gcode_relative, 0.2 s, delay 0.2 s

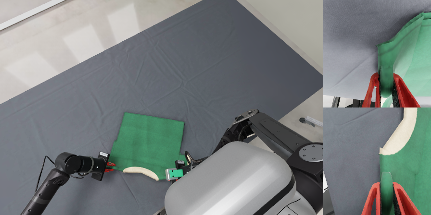R 181 48 57, 28 66 -69, 88 -47 -10, 12. L 361 230 60, -27 -34 -90, 63 -77 10, 12. Camera 218 67 926, 27 -19 -94, -58 -82 0

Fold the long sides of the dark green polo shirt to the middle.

T1 G91 G1 X31.2 Y-13.4 Z29.8 A3.3 B-0.2 C2.2 S0.0
T2 G91 G1 X18.2 Y-0.1 Z29.6 A-2.4 B2.5 C5.6 S0.0
